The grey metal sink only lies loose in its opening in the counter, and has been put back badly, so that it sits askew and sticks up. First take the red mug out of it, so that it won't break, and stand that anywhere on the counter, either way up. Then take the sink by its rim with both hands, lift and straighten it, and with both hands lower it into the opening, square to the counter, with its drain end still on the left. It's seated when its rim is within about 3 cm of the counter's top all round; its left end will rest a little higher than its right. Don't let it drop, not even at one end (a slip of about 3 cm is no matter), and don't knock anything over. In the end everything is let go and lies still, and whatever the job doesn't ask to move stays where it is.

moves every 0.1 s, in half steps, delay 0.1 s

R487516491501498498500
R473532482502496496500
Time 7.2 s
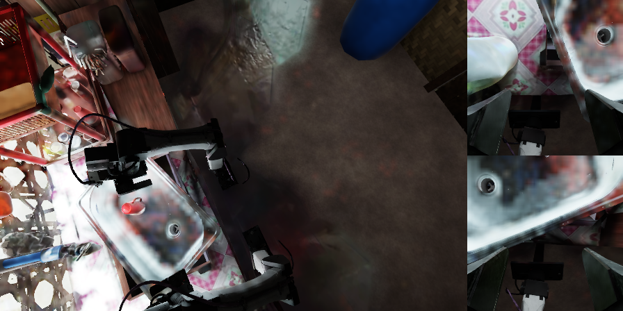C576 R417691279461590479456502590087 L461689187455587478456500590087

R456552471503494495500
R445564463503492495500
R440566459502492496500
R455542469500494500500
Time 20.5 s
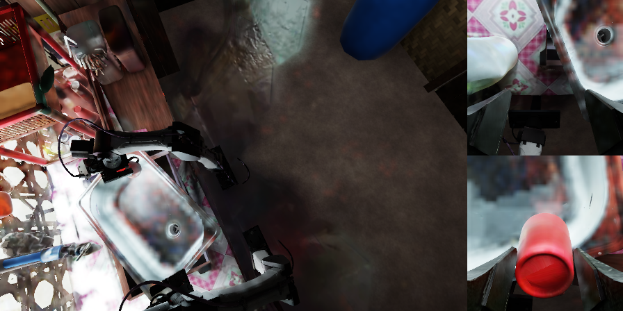C576 R389722292468592477449504586067 L461689187455587478456500590087

R522478560497496510490
R525482575497496510490
R519478561500498509490
R518476558499496511490
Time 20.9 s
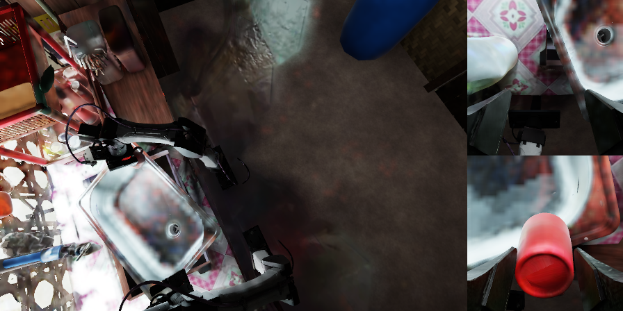C576 R392722303466591477451504587067 L461689187455587478456500590087

R520478559499494511490
R523480570496496512490
R521480557498498508490
R522480554498496508490
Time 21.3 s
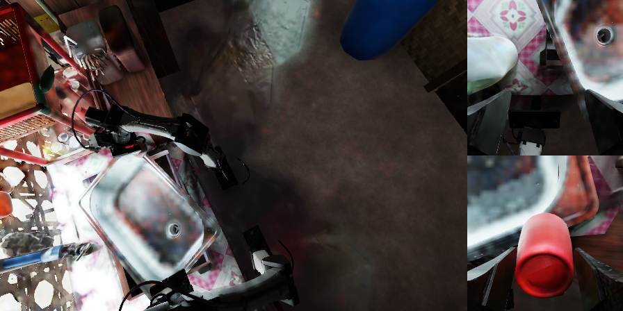C576 R393722315463590477453503588067 L461689187455587478456500590087

R522482555498494508490
R525482566497496510490
R523484552499496506490
R522486551497496505490
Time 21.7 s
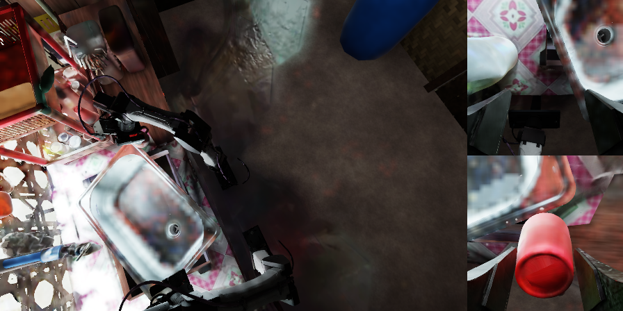C576 R395721327459588477454501589067 L461689187455587478456500590087

R521490553496494504490
R519492565495496506490
R514504579496498504490
R507514575496496504490
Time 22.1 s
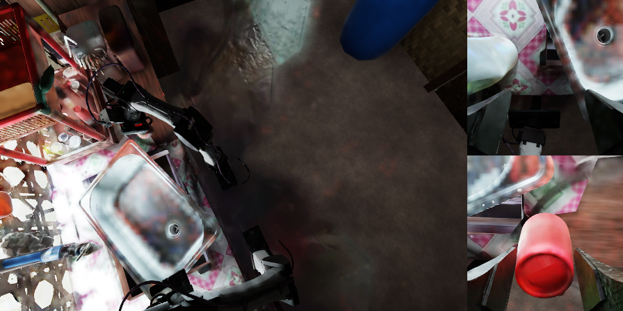C576 R398722335457587477455501589067 L461689187455587478456500590087

R502516559496494504490
R497528550496492504490
R492538547497494505490
R488530538498494508490
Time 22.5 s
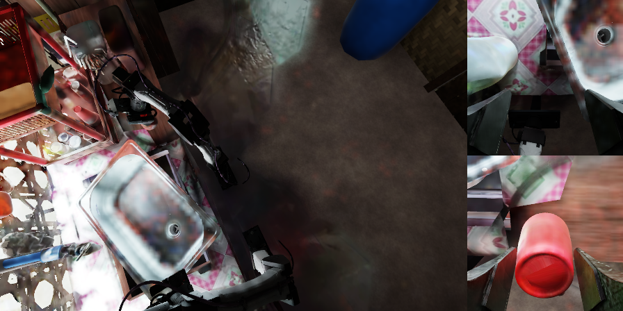C576 R400728349457587477456502590067 L461689187455587478456500590087

R481542538500494509490
R479554534499494506490
R483548521497496505490
R486554520
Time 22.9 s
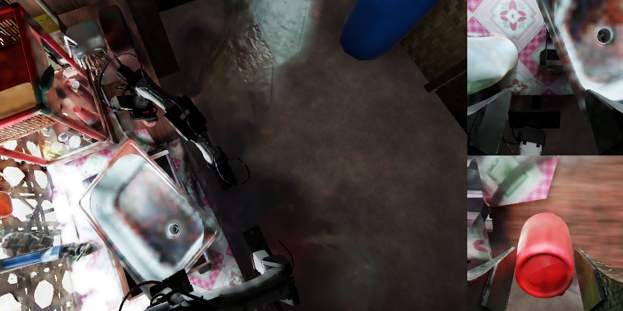C576 R398735355455586477455501590067 L461689187455587478456500590087

R488548519
R487546522
R489536517
R493532510
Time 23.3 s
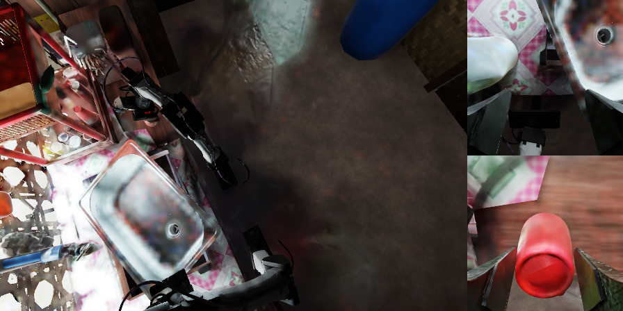C576 R397742358455586477455501590067 L461689187455587478456500590087

R493528505
R495528502
R497530501
R498522499
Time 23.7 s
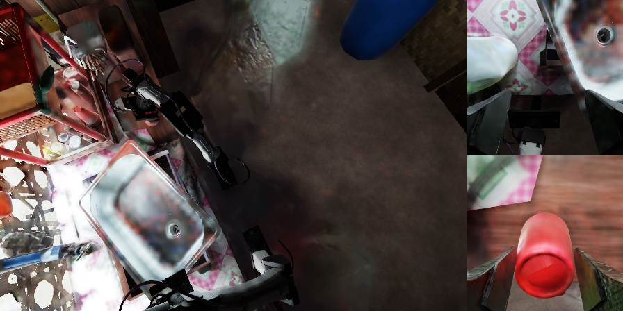C576 R396746360454586477455500589067 L461689187456587478456500590087

R498518499
R498518499
R500522496
R503526495494498499490
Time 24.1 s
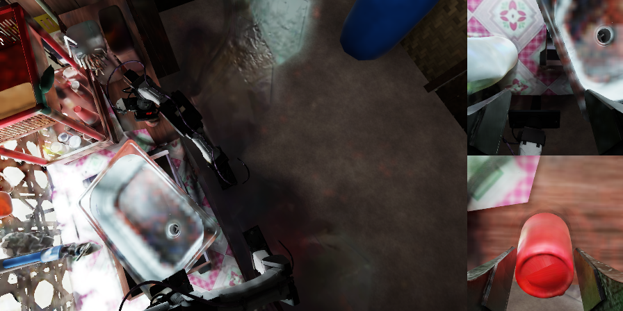C576 R396748360454586478455499589067 L461689187456587478456500590087

R502520496494498499490
R500516496
R502516496
R502516496
R500516496
R500516496
R502516496
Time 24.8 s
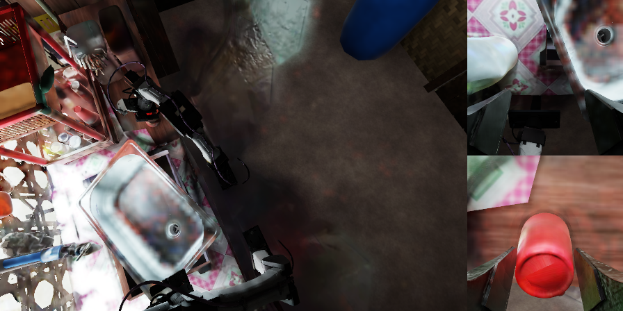C576 R396749360453586477455499589067 L461689187456587478456500590087

R500516496
R500516496
R502516496
R504514497
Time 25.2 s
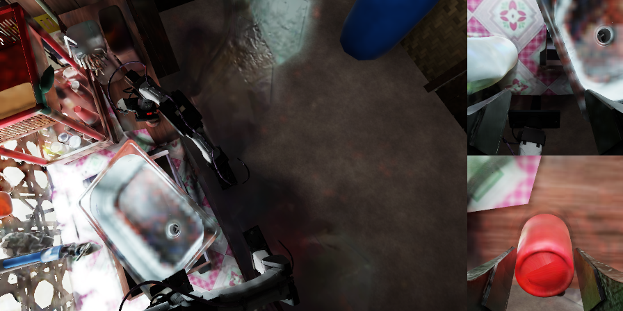C576 R395749360452585476454500589067 L461689187456587478456500590087

R504514497
R504514497
R504514496
R504514496
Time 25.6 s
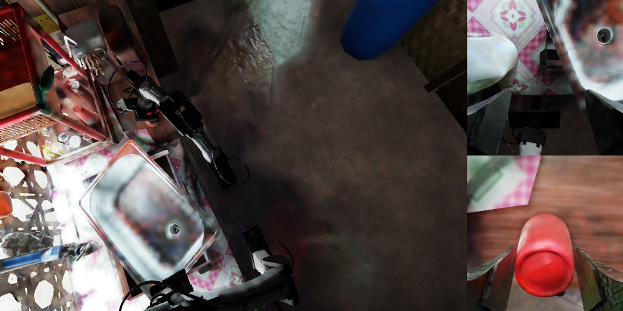C576 R395749360452584476454500589067 L461689187456587478456500590087

R506514496498500495514 L501506503500498500467
R506514496498500495513 L499510506500494500467
R506514496498500495512 L501522512500490500479
R505496498 L499526515501484503500
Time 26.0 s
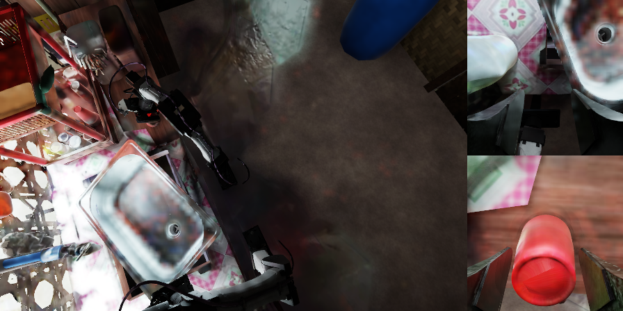C576 R395753360454585474454502589079 L461690187457588479456500590055

R504464502 L498526517500482504500
R504448502 L497518514498478508500
R503418504505502503500 L497516514497478510500
R504388506505502503500 L498518513497476510500
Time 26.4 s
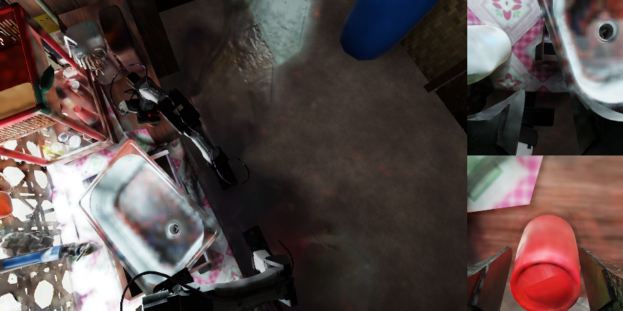C576 R396753360455585473454504589079 L461697191461589478451500587054

R504396504505502503500 L496510507497480510500
R512388495 L497508505497480510500
R519388485 L496510507497480510500
R519400485 L499510506497484510500
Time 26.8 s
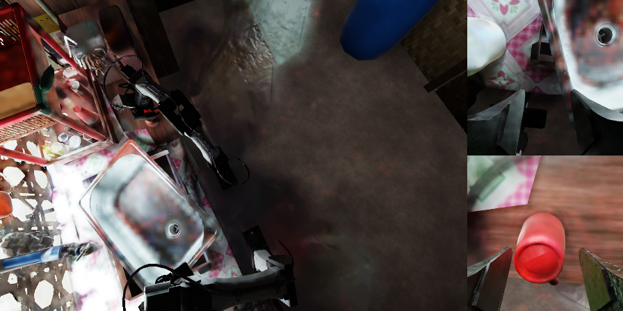C576 R394743361454585474454502589079 L461700193463589475444500583054

R515406461502496501500 L499510506496484507500
R515418434501494503500 L497510505496484509500
R511424420501492503500 L498512508496484507500
R505436404500490504500 L501514507498484508500
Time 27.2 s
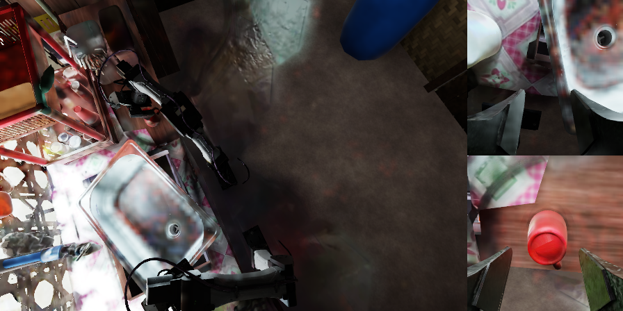C576 R395733358453584474452501588079 L461704195464589473440500580054

R504454397496492503500 L500512504498484508500
R506468394495494502500 L500512504497484510500
R503470423 L498504504496488509500
R495466428500498509500 L498506504496488507500
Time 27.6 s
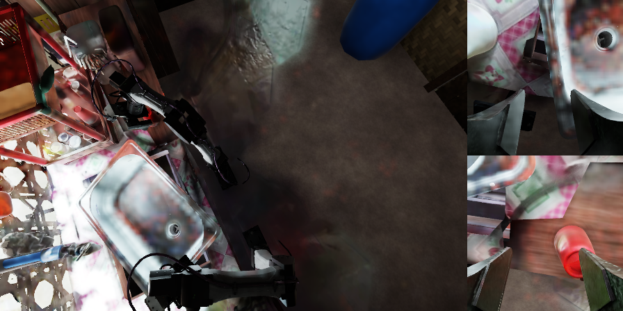C576 R395730342456584469445503584079 L461707197466589472436500576054

R489464428501498512500 L499506502496488507500
R488464411501496512500 L501514503496488507500
R487464431501498512500 L502510501496490507500
R480468437501498512500 L499506502496490507500
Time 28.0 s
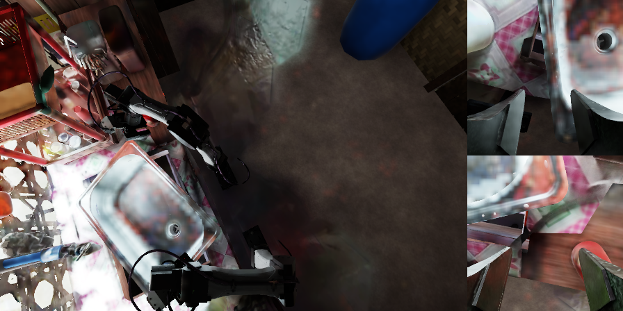C576 R394729330457584466441503581079 L461710198467589470433500574054

R474472436500498513500 L497504501496490507500
R469478420500496513500 L499510502496490507500
R474474436501496512500 L502510501497490505500
R465474445502498514500 L502510501497490505500
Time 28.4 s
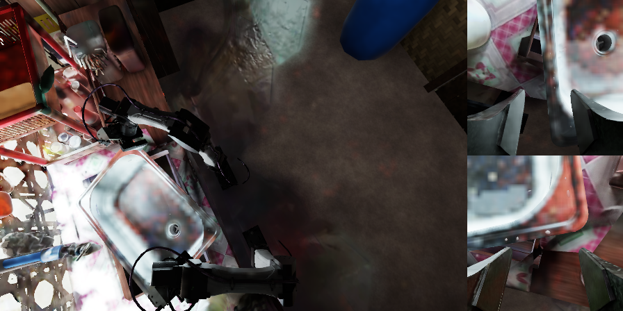C576 R391730318458582462437503578079 L461712199467589470431499572054

R453478450502500514500 L500506500496492507500
R444486438502496514500 L502510501496492507500
R453490450501498512500 L500506500495492506500
R447500458500498509500 L500506500496492507500
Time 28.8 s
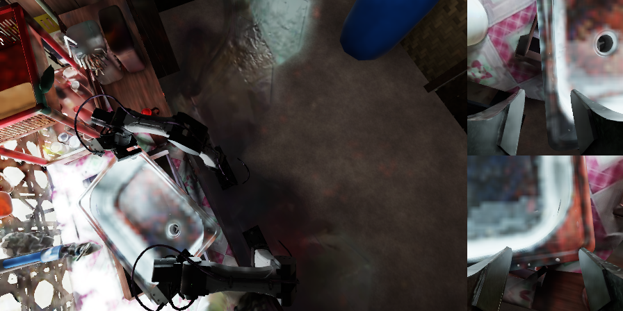C576 R385729308456580459433501574079 L461715200468590469429499570054

R438506462500500509500 L498506499496492507500
R424508451502496510500 L501512498496492504500
R434494458503498513500 L501506498495494506500
R428486462502498514500 L501506498495494506500
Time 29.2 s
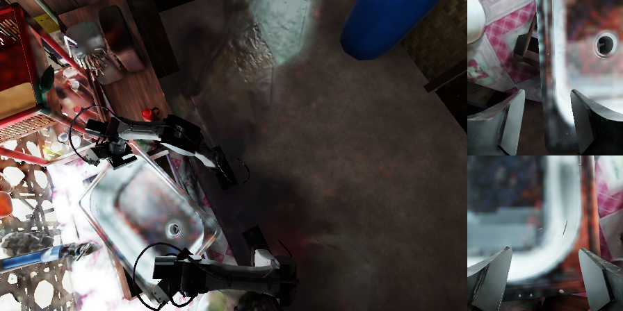C576 R379734300459579456429503571079 L461717201468589468427499569054

R424486464502500514500 L501508498496494507500
R412494456502498514500 L501510498497494505500
R435494465503500513500 L502504496496496507500
R436498468503500513500 L499506497496496507500
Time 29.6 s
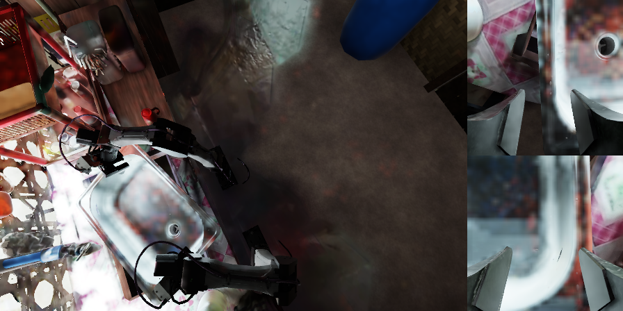C576 R370736294458578453427501568079 L461720201469589468427499568054

R426496470503502513500 L499508497495496506500
R417496470503500513500 L501510498496496504500
R412506465503500513500 L499512497496496504500
R413512468504502511500 L499514497496494504500
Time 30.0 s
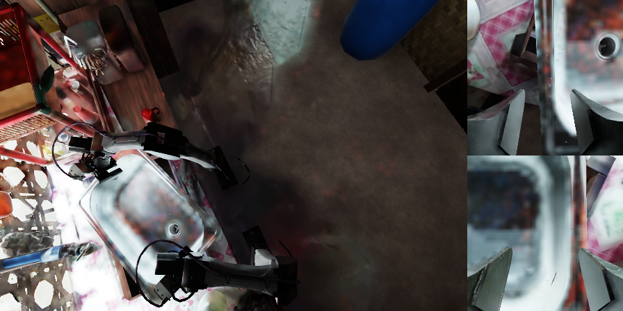C576 R361740288458577451424500565079 L461722202469589468426499568054

R426504479504504511500 L499512497496496504500
R427504481504504511500 L499512497496496504500
R431502486503506508500 L499512497497496505500
R431502486503506508500 L499514497496496504500
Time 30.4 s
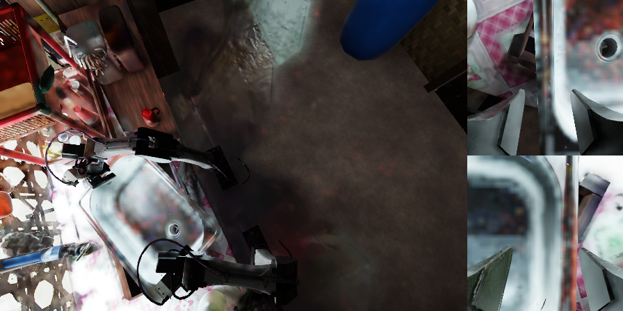C576 R351745283458576450423499563079 L461725202469589468426499567054

R452500489504506506500 L499508497496496504500
R465500489503504504500 L499504497495496506500
R466496492503504504500 L499504497495496506500
R462494490503504504500 L502506496496496504500
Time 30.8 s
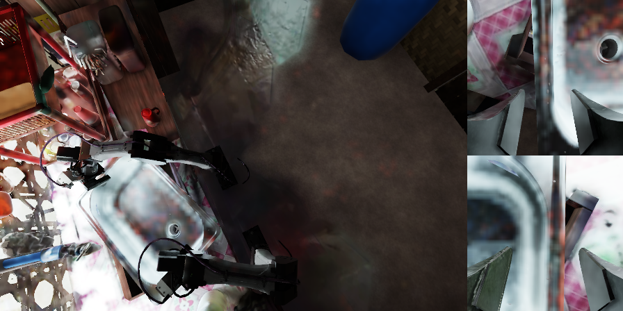C576 R344748282457575450423497563079 L460727202469589467426498567054

R473498491504506502500 L502502496496496504500
R480500490503506499500 L500500496496496504500
R482500491503506499500 L502502496496496504500
R479498494503506499500 L503502495496496504500
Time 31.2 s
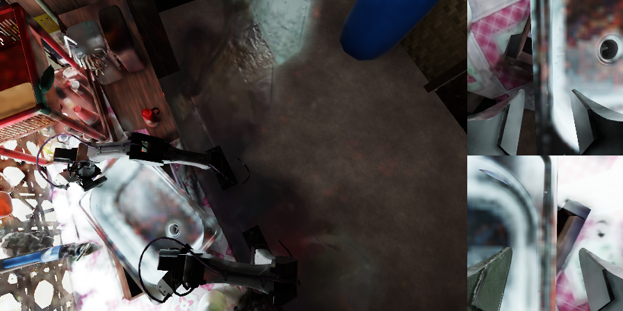C576 R340749281456574450423496563079 L460728202469589467425498566054

R480500495503506499500 L504504496496496503500
R485498495503504499500 L503500495496496504500
R491496496503504499500 L503498495496498504500
R494492495504504500500 L503498495496498504500
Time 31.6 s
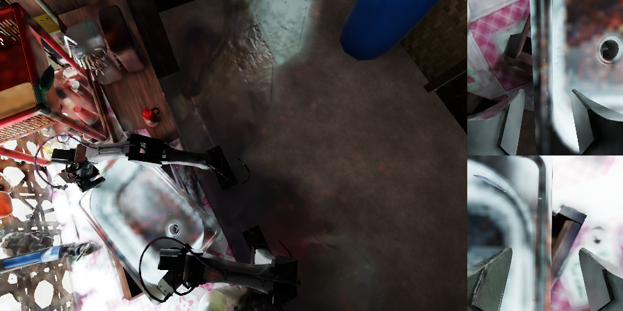C576 R338750280455574450423496563079 L460729202469589467425498566054

R496490496504504500500 L503496495496498504500
R495490497504504500500 L502496496
R495488497504506500500 L501496498
R494492499
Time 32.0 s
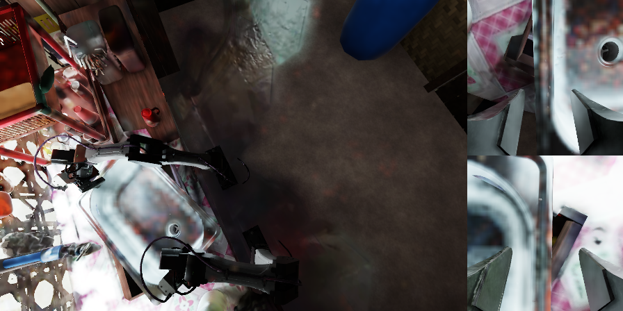C576 R338750280456574450423496563079 L460729202468588466425498566054

hold
hold
hold
hold
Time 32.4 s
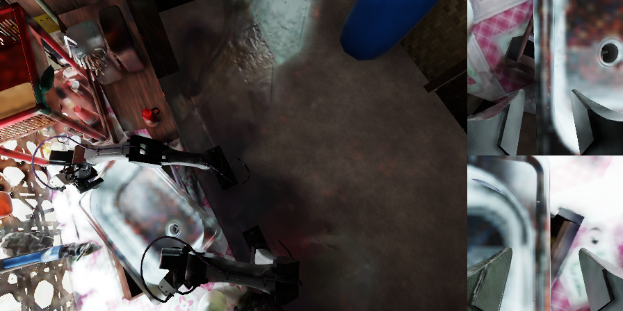C576 R337749280455575452424495565079 L460728202467588465424498565054

hold
hold
hold
hold
R502504501500498500473 L502506501500500496500
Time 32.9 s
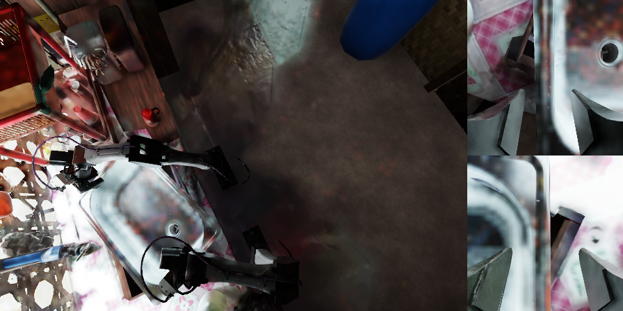C576 R337750280455576453424496565079 L460728202467588465424498565054

R503510499498498499473 L502514501501500494500
R507522499500498496484 L505526503499500488500
R509530500499498493500 L507538504499502484500
R509532500499498493500 L505536503499502484500
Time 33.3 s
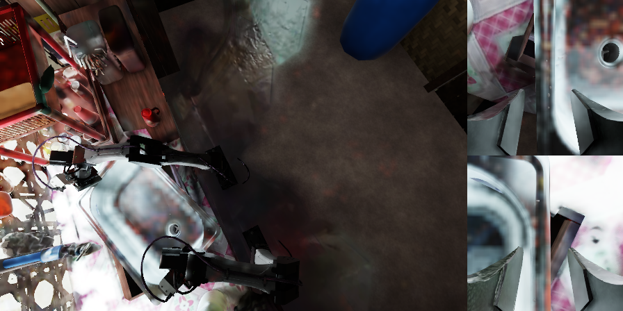C576 R337750280455576453424496565053 L461729202468588465424499565054

R511532501499500493500 L504540502500500482500
R511526501 L504538502499500484500
R511524501 L504538502499502484500
R509524500 L504532502498502486500
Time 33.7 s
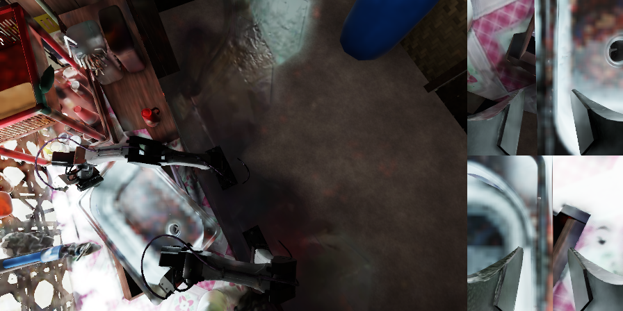C576 R338754280457577453424498565053 L462733202472589465425503566054

R504518502499500497500 L504530502498502486500
R499516502 L504530502499502484500
R501520503499500497500 L504534502499500484500
R501520503 L506534501499500484500
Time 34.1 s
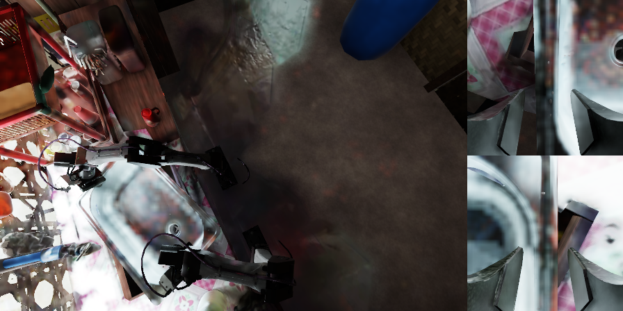C576 R339756280459578453424500565053 L462735202475590465425505566054

R501516503 L506526501500500487500
R499508502 L504522500499500488500
R499506502 L504518502499500488500
R499506502 L504518502499500488500
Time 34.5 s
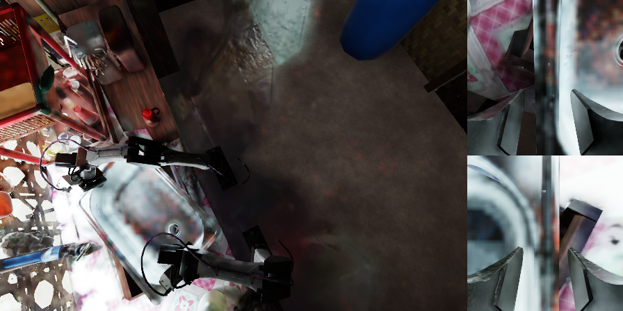C576 R340758280460579453424501565053 L462736203477591464425507566054

R499506502 L504518502500500491500
R499506502 L504516500500500491500
R499506502 L503512499499500493500
R502504501 L503508499
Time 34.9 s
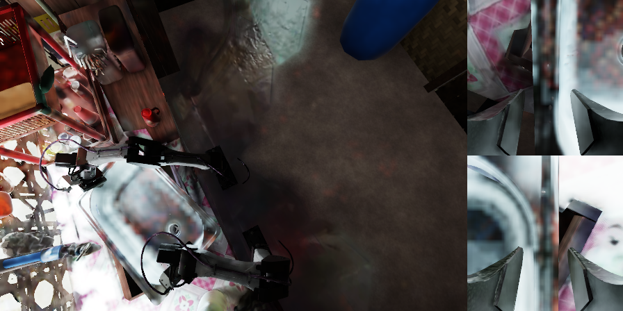C576 R339758280460578453424500565053 L462738203479591464425509566054

R502502501
hold
R498496499
R498494499
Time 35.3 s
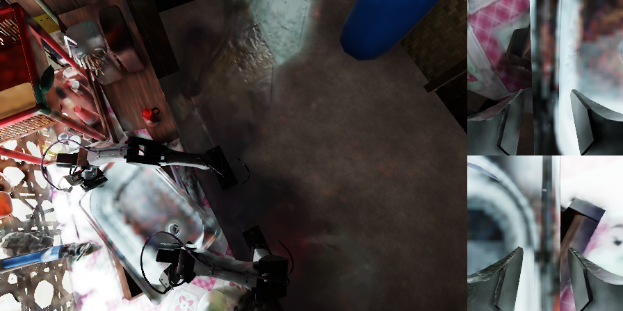C576 R340759280460579453424501565053 L462739203481591464426510566054

R498494499
R499496497
R499496497499498502460 L500498500500500500460
R499496497500498500460 L500498500500500500460
R498496499500500500463 L500498500500500500462
R497496501499500502466 L503498499501502498469
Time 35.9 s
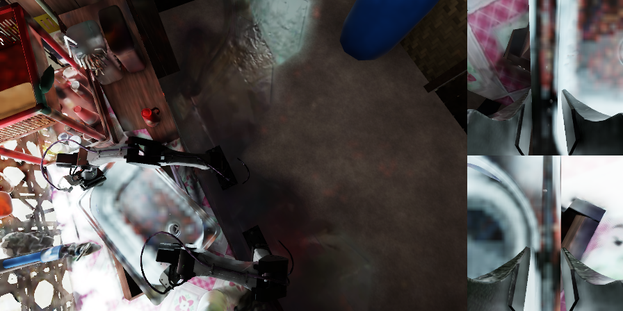C576 R340759280460579453424501565036 L462739203480591464425510566032

R497496501499500502466 L503498499501502498469
R497496501499498502466 L503498499501502498469
R498496499
R498496499
R499496497
R499496497
R499490497 L507494499497504496490
R499484497498500504490 L513490496496504494490
R488466496496502509490 L505480494495510497490
R479450498493506514490 L496470489493516501490
R482434504490510520490 L488462483490522506490
R486418511488512523490 L480454477490526511490
R489406517491516527490 L474452471488530514490
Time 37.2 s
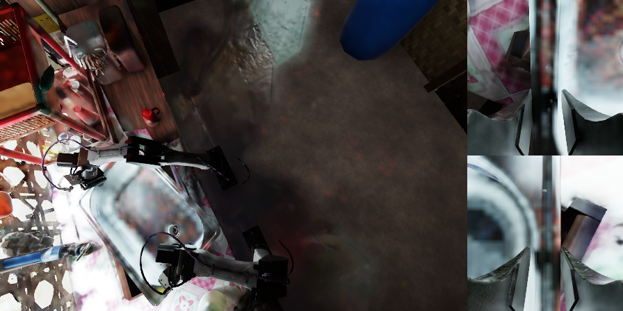C576 R340760280460578452426503567035 L461738202480591463426510567032

R491390522492518530490 L470450471489532517490
R490382524493518532490 L463448471489534521490
R485372526495518538490 L457448470490534524490
R478364527497518541490 L453450470491534527490
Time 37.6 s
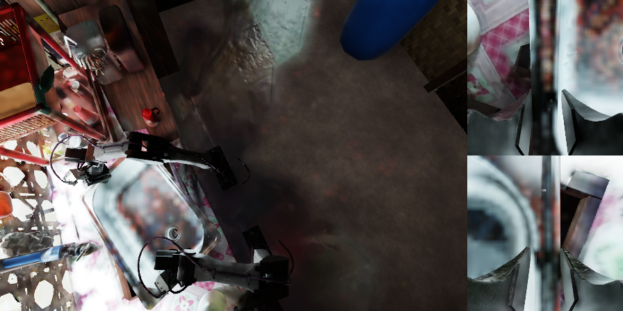C576 R345760284457577452431507572035 L460737198477590463431512571032

R472358524497518546490 L446454469492534530490
R462358514499512547490 L452456480493528528490
R452360507499508547490 L458458490493522528490
R446366500502504546490 L464458500494518526490
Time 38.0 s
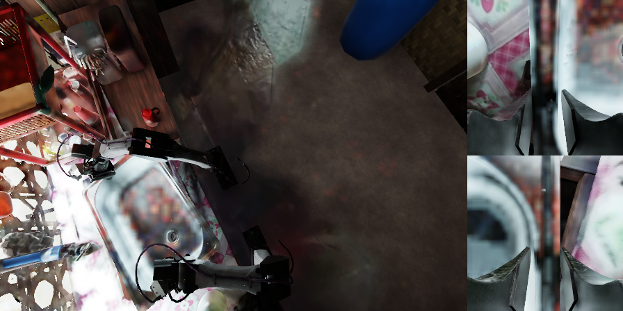C576 R349759288453576455438508578035 L457736193471588464438511578032

R454368506501508547490 L460460491494522526490
R464366513501512547490 L452460480493526528490
R467362521499516551490 L442462473494530530490
R458356517502512550490 L444460483494526530490
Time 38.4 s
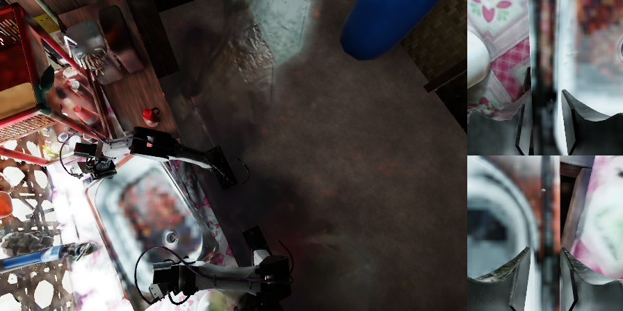C576 R351759290451576457441508580034 L455736190468588464441511580032

R448358510502508550490 L448458492494522530490
R442362505503504548490 L455456500495518529490
R450366511502508550490 L449460490495522529490
R460368518504514551490 L440462481494526530490
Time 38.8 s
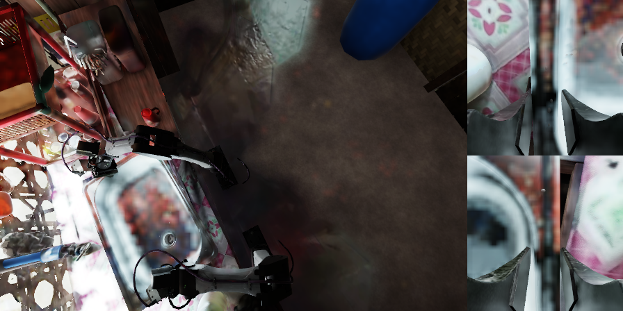C576 R352758291448575458444508583034 L453736188465587465444510582032

R463368524503518553490 L430466474493530532490
R454364522505514554490 L433464482493526532490
R443362516505510554490 L436462493493522532490
R436364513505508552490 L442462500494518530490
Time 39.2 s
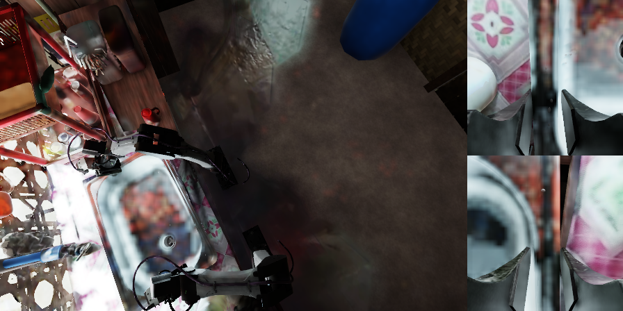C576 R356758293446574460449508585034 L451737185461586467448509585032

R438368512506506550490 L446462500493516528490
R441370511506504550490 L451462500494514526490
R441370511507504548490 L453462501494514526490
R446374518506510550490 L440468490493518528490
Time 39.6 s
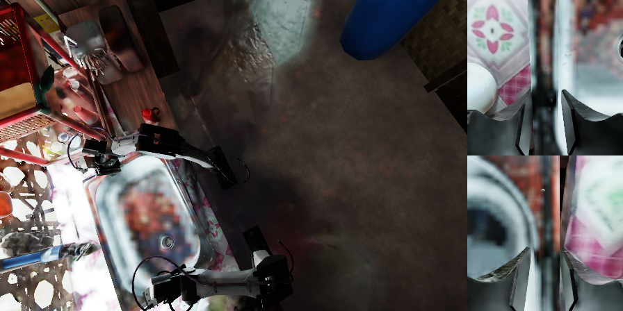C576 R355756293443572461450507586034 L449736184458585467450508586032

R456388521506514550490 L432476479493522528490
R467414521505516547490 L429490471492524525490
R473442522505516543490 L432506471492524521490
R468450520508510538490 L442508482494520517490
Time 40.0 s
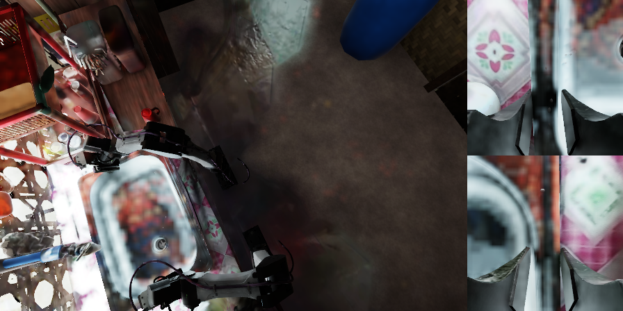C576 R355750295435567464455504589035 L444735181450581468454506589032

R470454516510506534490 L454512488496512512490
R470446512509502531490 L464506491496508512490
R471446508509502531490 L468504488497506510490
R472444506510500530490 L471504490497504510490
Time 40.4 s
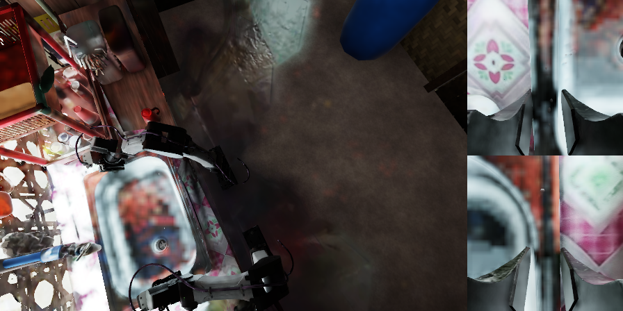C576 R359755297434568468460504592035 L442739179449581471459507591032

R470444505508500529490 L472504488497502510490
R469444504508498529490 L474502489497500510490
R470446503506498528490 L474504489498500508490
R472448502507498526490 L475504487496498507490
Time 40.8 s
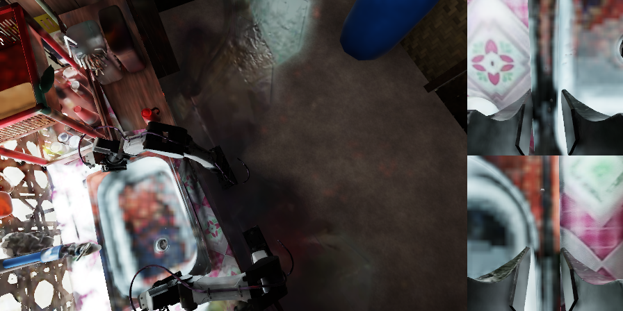C576 R361756298434569469461504592035 L442741178450582472460506591032

R475450501507496526490 L476504486496498507490
R470446501506496528490 L477500488496498509490
R469442500504496527490 L476496490497498510490
R465438498504496527490 L473494491496498512490
